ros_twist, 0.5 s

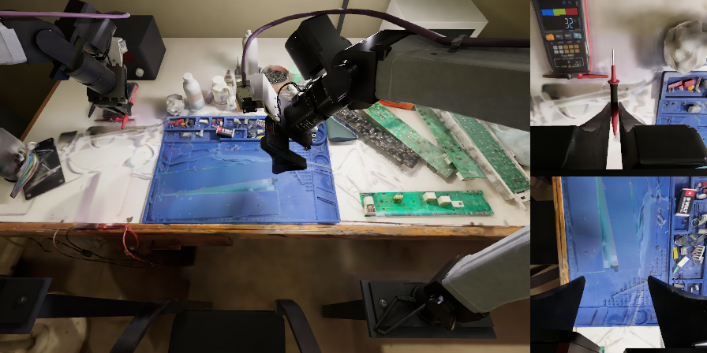R 273 -139 119, 0 66 -75, 100 -1 -1, 87. L 436 242 72, 47 4 -88, 2 -100 -4, 10. Camera -19 -122 524, 49 1 -87, 1 -100 0

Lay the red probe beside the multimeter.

right_twist: {linear: {x: 0.000, y: 0.000, z: 0.000}, angular: {x: 0.00, y: 0.00, z: 0.00}}
right_gripper: {position: 0.087}
left_twist: {linear: {x: 0.103, y: 0.024, z: -0.011}, angular: {x: 0.00, y: 0.00, z: 0.02}}
left_gripper: {position: 0.000}
